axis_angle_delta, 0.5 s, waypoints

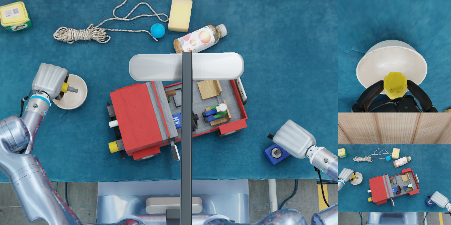R 268 -332 75, -25 18 -95, 62 79 -1, 32, tips -32 98 113, -52 122 134, -53 87 95, -55 85 65, -70 83 53. L 447 347 86, -2 -34 -94, 96 -25 7, 29, tips 21 99 116, 44 119 138, 38 76 82, 48 75 63, 62 70 51. Camera 49 14 1346, 25 0 -97, 0 -100 0

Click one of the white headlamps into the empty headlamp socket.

right position: 0.0 -0.7 -2.0; rotation: 0.33 0.23 -0.92 5.3; gripper: 3.8; thumb: 0.0 0.0 -0.1; index: 0.0 0.0 0.0
left gripper: 0.0; thumb: 0.0 0.0 0.0; index: 0.0 0.0 0.0; little: 0.0 0.0 0.0
